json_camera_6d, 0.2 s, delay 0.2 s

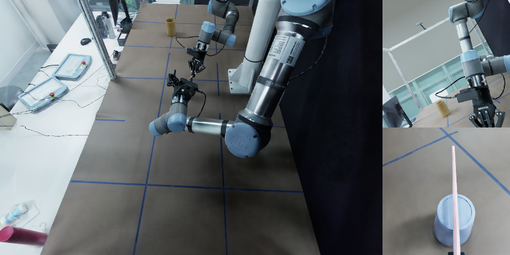R 13 -350 1317, -29 80 52, -79 -51 34, 8. L -41 -265 989, 6 -82 57, 88 31 36, 88. Camera 1010, 1 -57 -82
{"right": {"position": [0.013, -0.350, 1.317], "rotation": [-0.538, 0.309, -0.784, -0.790, -0.508, 0.342], "gripper": 0.008}, "left": {"position": [-0.041, -0.265, 0.989], "rotation": [0.469, -0.478, -0.742, 0.881, 0.309, 0.358], "gripper": 0.088}}

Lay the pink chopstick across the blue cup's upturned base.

{"right": {"position": [0.013, -0.347, 1.324], "rotation": [-0.538, 0.309, -0.784, -0.791, -0.508, 0.342], "gripper": 0.036}, "left": {"position": [-0.041, -0.265, 0.990], "rotation": [0.471, -0.477, -0.742, 0.880, 0.309, 0.360], "gripper": 0.088}}
